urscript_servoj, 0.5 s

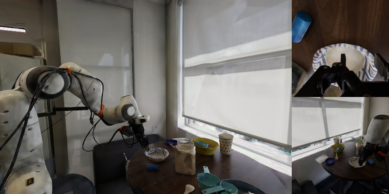R joints 17 -4 7 -132 -20 139 36, 526 197 69, 32 -10 -94, -5 99 -12, 52. Camera 154 -572 460, 44 89 -8, 90 -44 -1
servoj([0.2995, -0.0768, 0.1238, -2.2977, -0.3541, 2.4279, 0.6205])
rq_move(103)

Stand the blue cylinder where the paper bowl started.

servoj([0.1595, -0.2883, 0.2146, -2.5817, -0.8112, 2.5750, 1.3545])
